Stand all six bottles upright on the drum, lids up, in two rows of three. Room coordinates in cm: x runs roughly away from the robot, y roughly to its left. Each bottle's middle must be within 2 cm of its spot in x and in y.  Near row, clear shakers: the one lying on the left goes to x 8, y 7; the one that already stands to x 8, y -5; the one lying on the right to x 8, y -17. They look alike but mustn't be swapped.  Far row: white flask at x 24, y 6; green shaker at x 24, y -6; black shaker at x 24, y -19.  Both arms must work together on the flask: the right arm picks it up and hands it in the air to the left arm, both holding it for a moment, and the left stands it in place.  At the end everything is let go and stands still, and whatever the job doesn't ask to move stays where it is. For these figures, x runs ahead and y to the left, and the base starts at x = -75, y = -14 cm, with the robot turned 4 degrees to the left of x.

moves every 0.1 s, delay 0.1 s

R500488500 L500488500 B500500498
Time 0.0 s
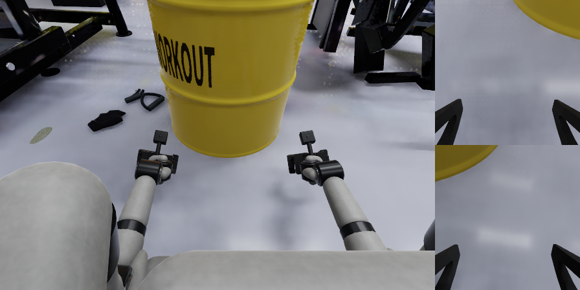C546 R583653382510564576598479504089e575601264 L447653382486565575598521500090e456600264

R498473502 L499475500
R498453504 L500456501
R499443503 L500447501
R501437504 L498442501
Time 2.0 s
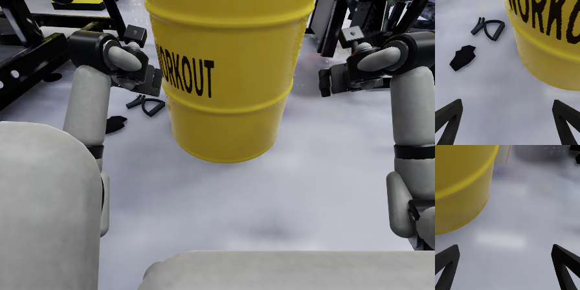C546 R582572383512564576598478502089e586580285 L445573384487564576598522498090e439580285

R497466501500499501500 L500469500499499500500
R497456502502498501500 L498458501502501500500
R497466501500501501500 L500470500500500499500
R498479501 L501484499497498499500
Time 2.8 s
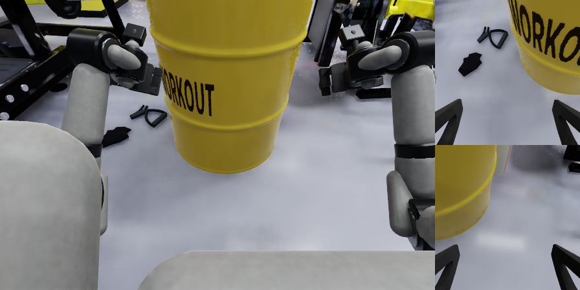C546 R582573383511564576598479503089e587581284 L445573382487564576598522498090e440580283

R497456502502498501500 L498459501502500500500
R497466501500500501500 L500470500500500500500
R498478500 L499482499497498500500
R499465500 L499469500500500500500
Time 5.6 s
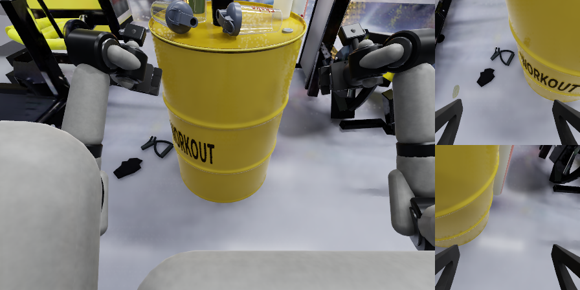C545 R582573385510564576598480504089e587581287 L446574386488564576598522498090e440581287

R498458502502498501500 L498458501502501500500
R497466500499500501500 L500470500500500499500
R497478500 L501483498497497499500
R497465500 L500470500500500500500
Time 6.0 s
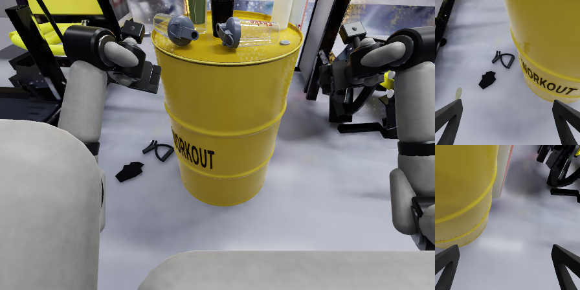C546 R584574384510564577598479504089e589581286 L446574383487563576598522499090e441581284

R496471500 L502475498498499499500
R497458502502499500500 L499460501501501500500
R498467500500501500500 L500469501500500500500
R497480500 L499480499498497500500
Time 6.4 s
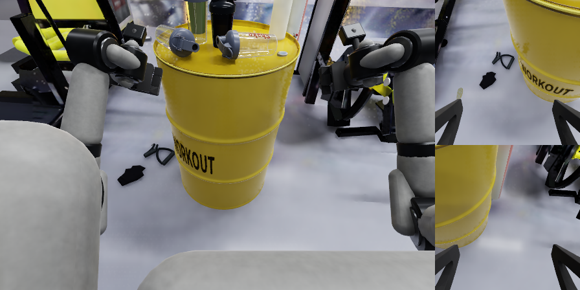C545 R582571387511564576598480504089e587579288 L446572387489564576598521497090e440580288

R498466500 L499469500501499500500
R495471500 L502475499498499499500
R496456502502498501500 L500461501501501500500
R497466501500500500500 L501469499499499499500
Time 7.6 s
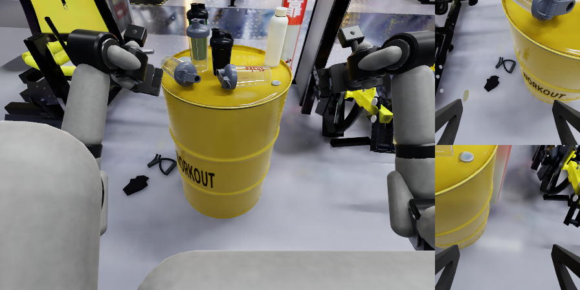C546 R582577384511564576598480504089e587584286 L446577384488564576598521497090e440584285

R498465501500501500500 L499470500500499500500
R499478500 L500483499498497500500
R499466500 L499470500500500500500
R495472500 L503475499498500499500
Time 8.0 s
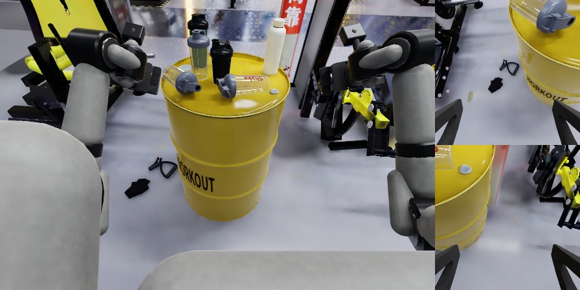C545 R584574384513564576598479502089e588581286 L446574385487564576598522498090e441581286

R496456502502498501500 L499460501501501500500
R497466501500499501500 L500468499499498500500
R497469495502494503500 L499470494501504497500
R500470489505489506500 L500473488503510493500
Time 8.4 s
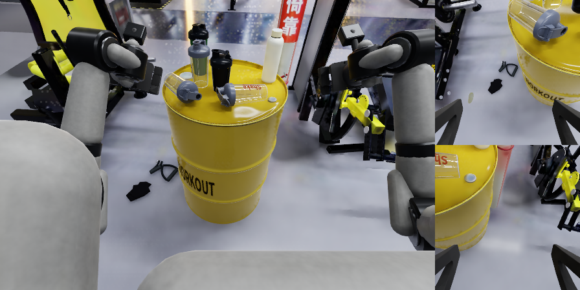C546 R581576384508564576598480506089e589584285 L446576383489564576598521497090e439584283

R502475488506486507500 L497475488506513493500
R501484490505486506500 L499484491506514493500
R499488490505485507500 L500489491505514493500e473491476
R499486491506485507500 L499489492505514493500e475490475
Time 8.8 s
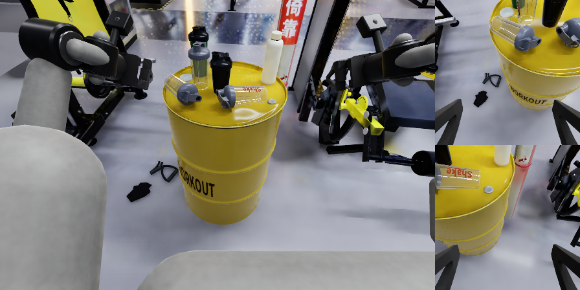C546 R582570380488558581597489522089e599581278 L446570379509558581597511481090e428581276

R499488492506486506500 L502489492506514493500
R498489492505486506500 L501490492506514493500
R497490491505485507500 L502491492505515493500e481489476
R498489492505485507500 L500492493505514493500e484489478
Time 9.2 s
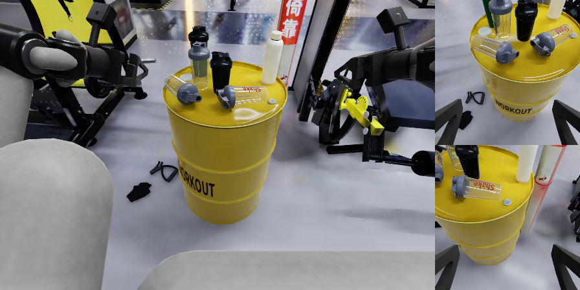C546 R583565377467548581592495540089e608578268 L447564376532549581592504461090e420577267

R499494494504488506500e512492484 L498494495504510495500
R500496496503492505500 L499498496502508496500
R499497497501495502500 L501499498501505497500
R499497498 L498500500
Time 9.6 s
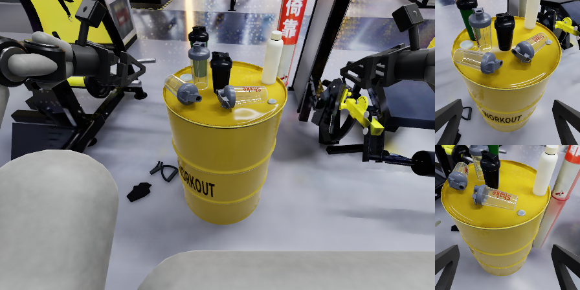C546 R583563375453542578585499552089e612576262 L447561374547542578586500449090e416575261

R498496499
R498496500
R497496500
R497496500
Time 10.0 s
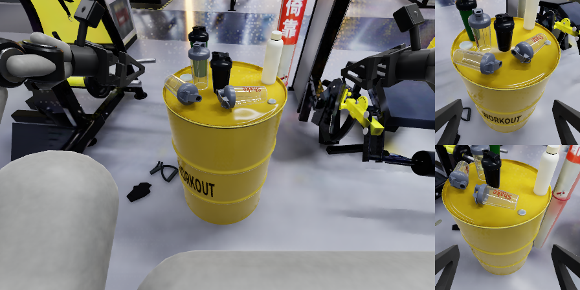C546 R583563375452542578585499553089e612576262 L447561374547542578586500448090e416575261

R498497500
R499498500
hold
hold
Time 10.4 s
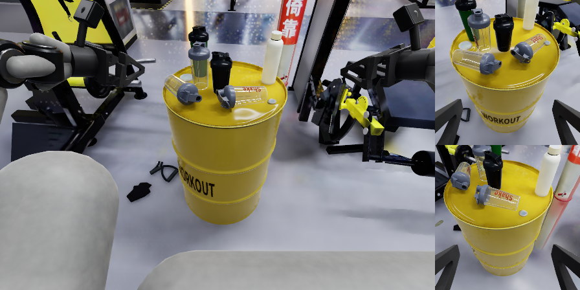C546 R582562375452541577584499553089e612576262 L447562374547541578585499448090e416575261

B505501500
B510502499
B515503499
B518504499
B519504499
B519504499
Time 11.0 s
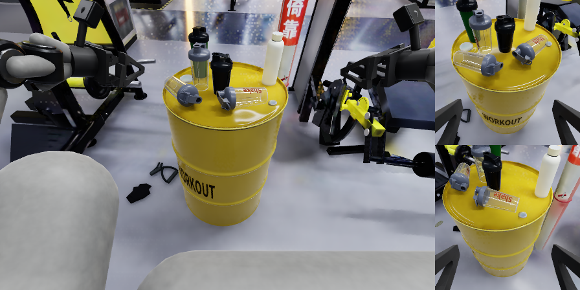C545 R583554375453541578585499552089e611568262 L447554376549541577585499447090e415567264

B519504499
B519504498
B519504498
B519504498
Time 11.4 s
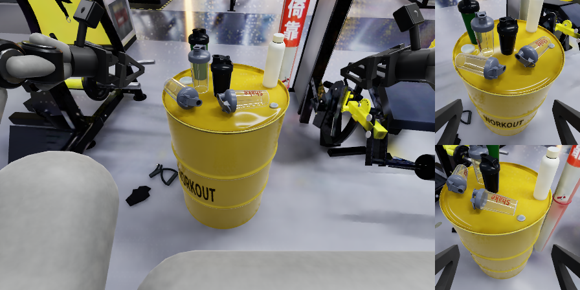C545 R584559376452541577585499553089e614573263 L448559376548541578585499448090e417572263

B519504499
B519504499
B519504499
B519504498
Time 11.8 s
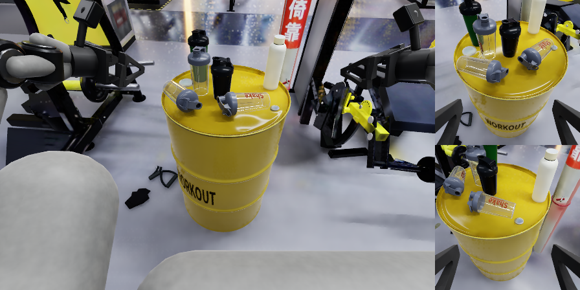C545 R579561377452541577585499553089e609574264 L444560377548541577585499448090e412573264

B519504498
B519505498
B519505499
B519505499
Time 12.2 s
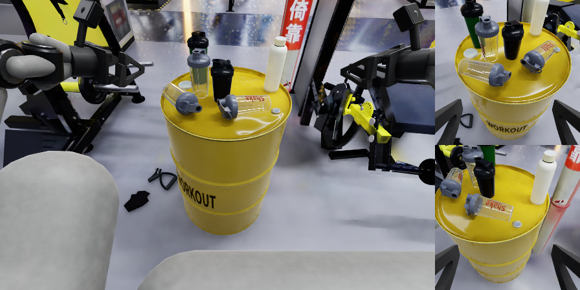C545 R584561371452541578585499553089e613574258 L449560372549541577585499447090e416573259

B519504499
B519504498
B519504498
B519504498
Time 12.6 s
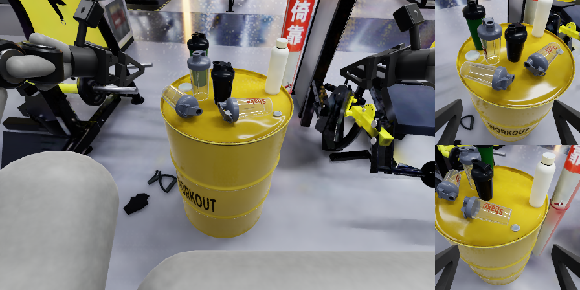C545 R583561377452541577585499553089e613574264 L448560377548541577585499448090e416574264

B519504499
B519504499
B519504499
B519504498
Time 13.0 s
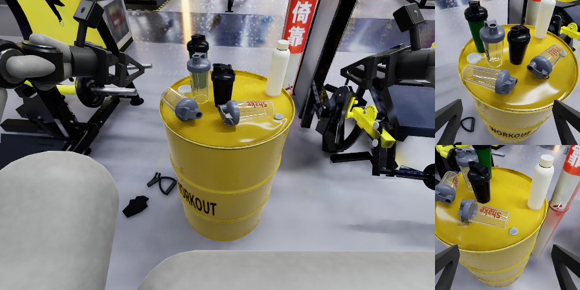C545 R583560377452541578585499553089e612573264 L448559378548541577585499447090e416573265

B519504498
B519504498
B519504499
B519504499
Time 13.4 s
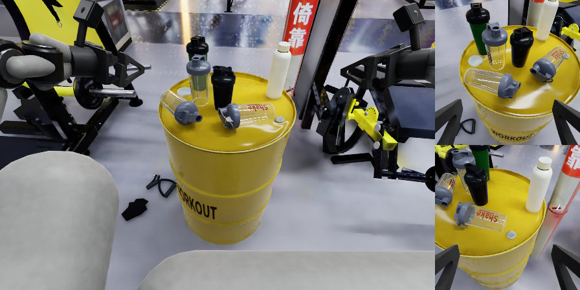C545 R583559376452541578585499553089e612572263 L448558377548541577585499447090e416571264

B519504499
B519504498
B519505498
B519505498
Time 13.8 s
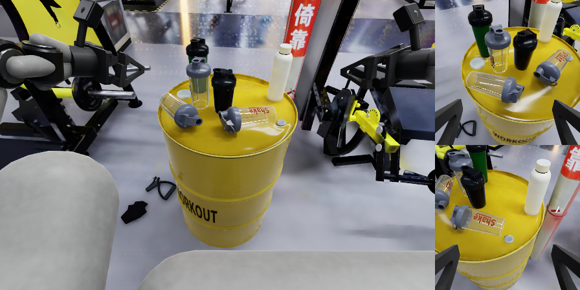C545 R586559375453541578585499552089e614573262 L450558377549541577585499447090e418572264

B520505499
B520504499
B520504499
B519504498
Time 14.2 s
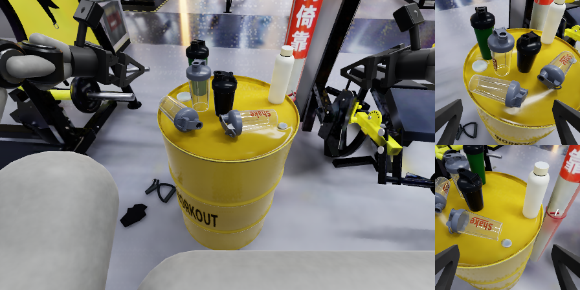C546 R584559377452541577585499553089e614572264 L449558377548541577585499448090e417571264

B519504498
B519504498
B519504499
B519504499
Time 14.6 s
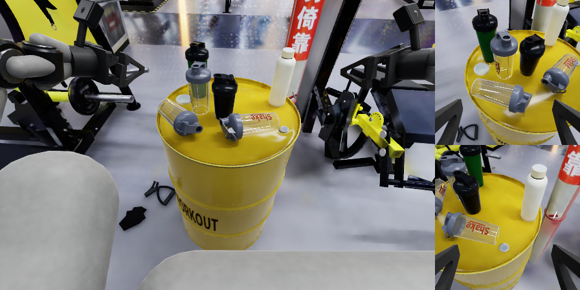C545 R584557376451541577584499554089e615570264 L449556375547541578586499448090e418569262

B519504498
B519504498
B519504498
B519504499
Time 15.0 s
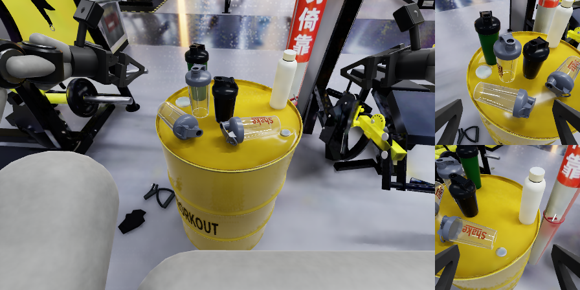C544 R584555376453541578586499552089e612569263 L449555379549541577584499446090e416568266

B519505499
B519505498
B519505498
B519504499
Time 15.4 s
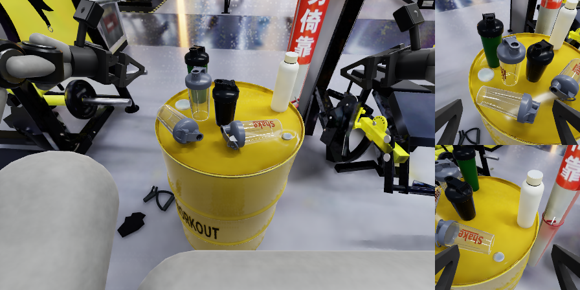C546 R582562376452541577585499553089e612575264 L447561376548541578585499448090e415574263

B519504499
B519504498
B519504498
B519504499
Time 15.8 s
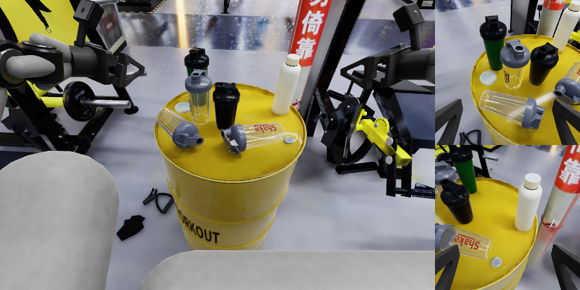C545 R584563376452541577585499553089e615576264 L449562376548541578585499448090e418575263

B519504499
B519504499
B519504498
B519504498
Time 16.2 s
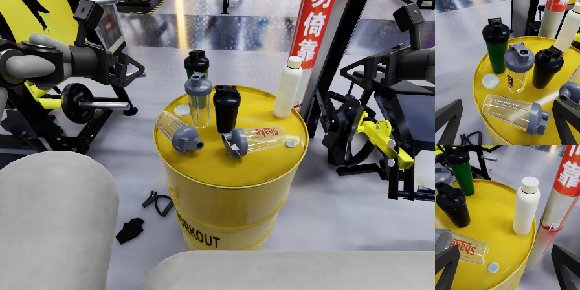C545 R584560377452541577585499553089e614573264 L449559377548541578585499448090e418573264

B519504498
B519504498
B519505499
B519505499
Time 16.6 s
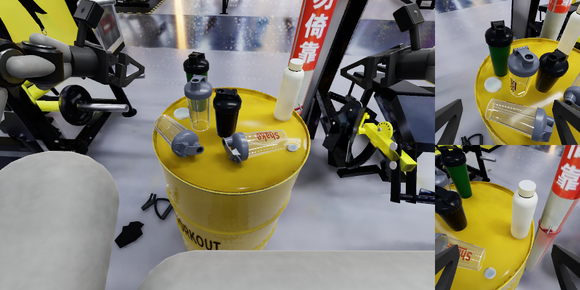C545 R583559377452541578585499552089e612573264 L448559378549541577585499447090e416572265

B519505499
B519504498
B519504498
B519504498
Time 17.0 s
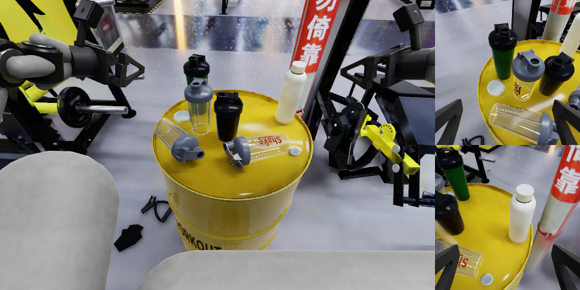C545 R583560376452541578585499553089e612573263 L448559377548541577585499447090e415573264

B519504499
B519504499
B519504499
B519504498
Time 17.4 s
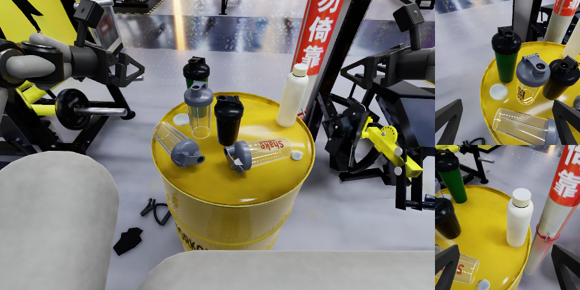C546 R581562377452541577585499553089e611575265 L445561377548541578585499448090e414574264

B519504498
B519504498
B519504499
B519504499
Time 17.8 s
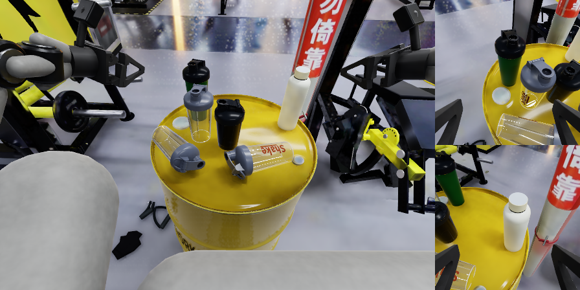C546 R583561376452541577585499553089e613574263 L448560376548541578585499448090e416573263

B519505498
B519505498
B519505499
B519504499
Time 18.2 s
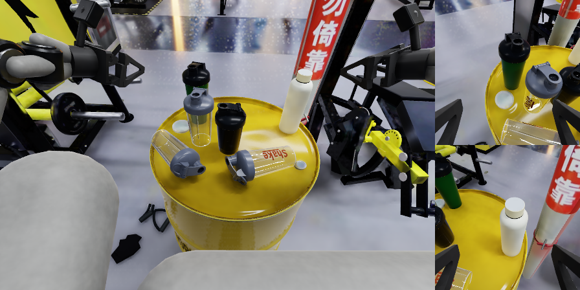C546 R584561377451541577584499554089e614574265 L448560376547541578586499448090e418573263

B519504498
B519504498
B519504498
B520504499
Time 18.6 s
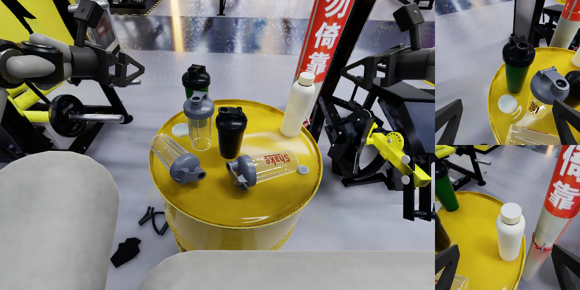C545 R584560378451541577584499554089e615573266 L448559376547541578586499449090e418573263

B520504499
B515503499
B509503499
B505502499
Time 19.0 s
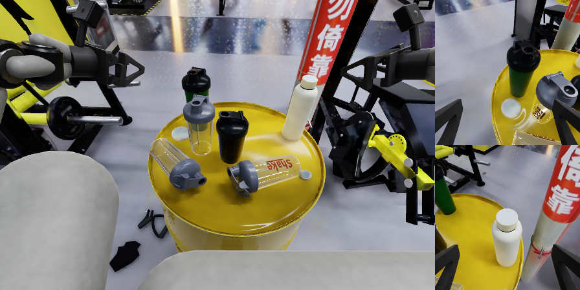C545 R584559380453541578585499552089e612573267 L448559382549541577585499447090e416572269

hold
hold
hold
hold
R495502499500497500482 L507502504499499501475
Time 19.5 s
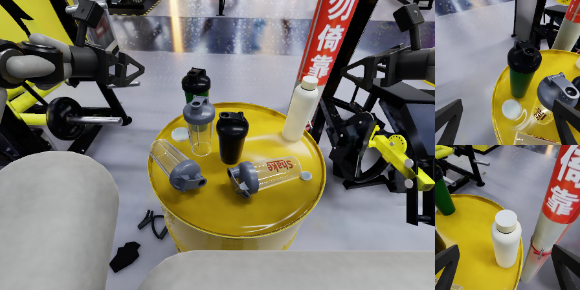C545 R584559380453541578585499552089e612572267 L448559382549541577585499447090e416572270

R489505499499494499482 L514505509497499502475
R483509499498491498491 L523506514495498503487
R479512499498489497500 L523504518495497504500
R486506500499492497500 L517500514498498503500
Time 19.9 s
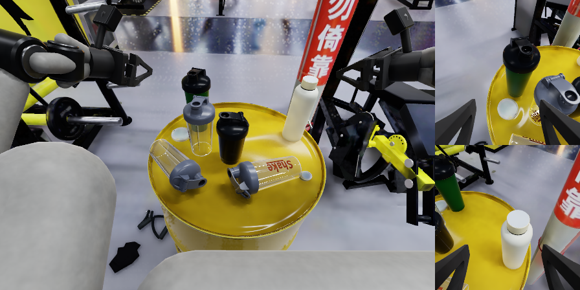C545 R578562379445542572580499561070e613571267 L456563385547547575585498448063e417570274

R487506500499492497500 L516500514497498503500
R483508500499489497500 L521506518495497504500
R478511499499488497500 L529507519495498504500
R477511499499486496500 L527502520496497504500
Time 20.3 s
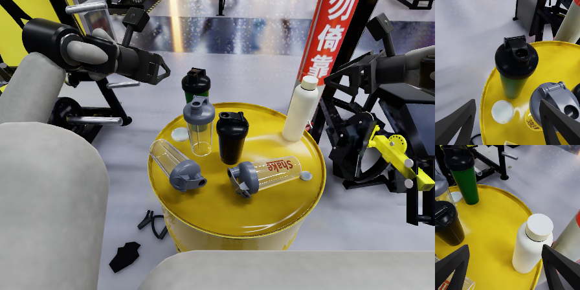C545 R571565379437545563570498572070e615567268 L465567391543554572587499450063e422568284

R472513499498483496500 L527503520495497504500
R483507500499490497500 L518500513497498502500
R483505500500490497500 L512498509498499501500
R475509499500485496500 L508501509498498502500e507491511
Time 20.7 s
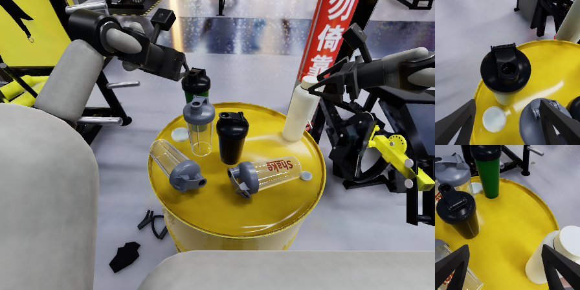C545 R562570379428549549555498583070e616562272 L474569397539560570588499452063e429566294

R468514497498481495500 L508502506
R469511500499482496500 L504498502
R467507501500482497500 L499496502
R465509500499481497500 L499496502
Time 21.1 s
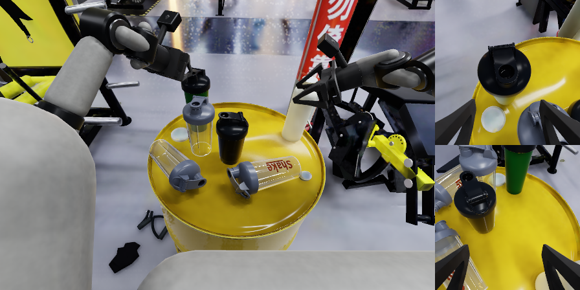C545 R551577378421555528533498595070e613559278 L476571399537562569588500453063e431565296

R467509499499482497500 L499497501
R472505500500486497500 L499497501
R477503500500488498500 L500498501
R481504500500490498500 L500498501
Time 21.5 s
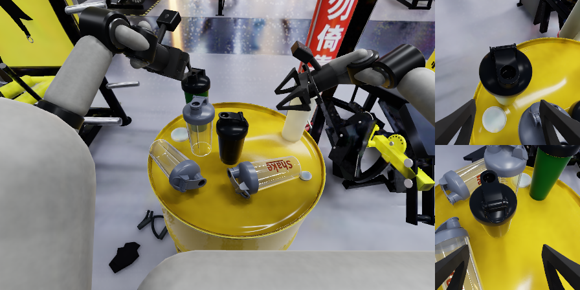C545 R540581378419559509511499599070e607559287 L476570399537562569588500453063e431565296

R483505500500492498500
R485503499500493499500
R488502499500495499500
R491502499500496499500 Le497495499
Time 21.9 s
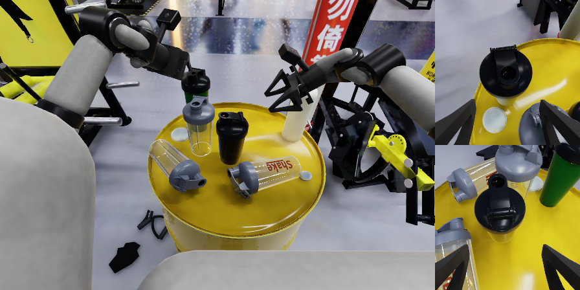C545 R535583378420560501500499600070e603559291 L476570399536562569588500453063e431564296

R490503499500496499500 Le497494499
R490503499500495499500
R489503498499495499500
R492502499500496499500
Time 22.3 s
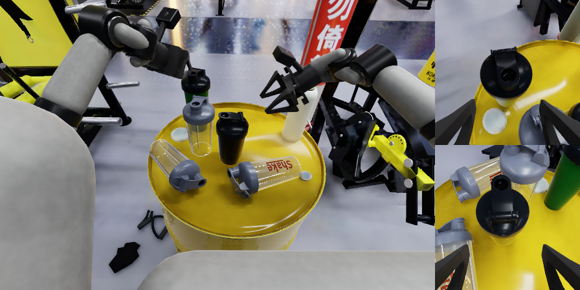C545 R532585377421561496495500600070e602559293 L476569399537562570589500454063e430563296

R494500500
R496500500e500494502
R497500499e500495501
R498499500
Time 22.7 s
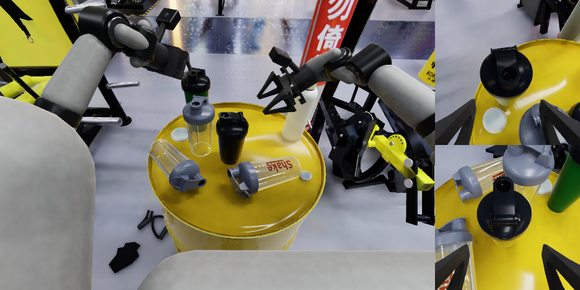C545 R530585377421561494492500600070e600558294 L476570399536562570589500454063e430563296

hold
hold
R494504500
R488509499
R480515498
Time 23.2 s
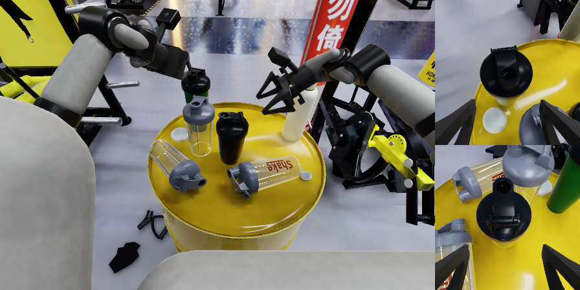C545 R530585378421562495492499600070e600558294 L476570399537562570589500454063e430563296

R475518497
R475519496
R477518497
R482515498
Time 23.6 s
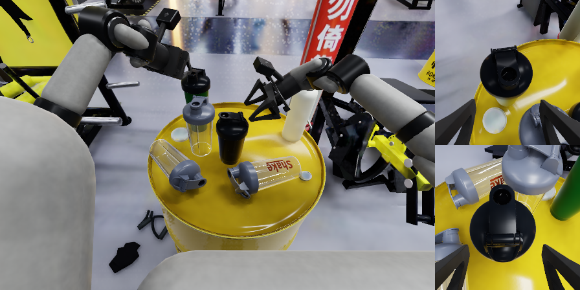C545 R521591377421562495492498600070e597561296 L476570399537562570589500454063e430563296

R485513498
R491509499
R494506498
R496504499499501499460
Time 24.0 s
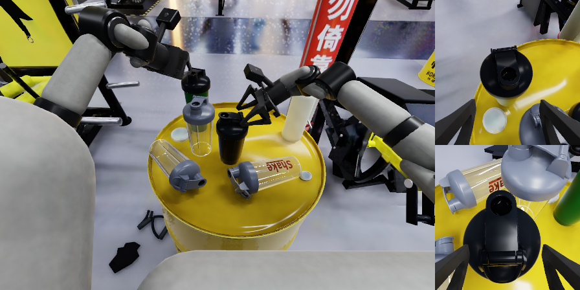C545 R517595377421561494492499600070e594564297 L476570399537562570589500453063e430563296

R497503499500501499460
R497502498500500500460
R498501498500499500460
R498501498500499500460
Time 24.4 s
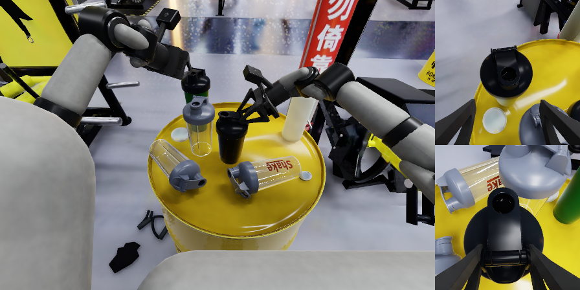C545 R516596377422562495493499600043e594564297 L476570399537562570589500453063e430563296

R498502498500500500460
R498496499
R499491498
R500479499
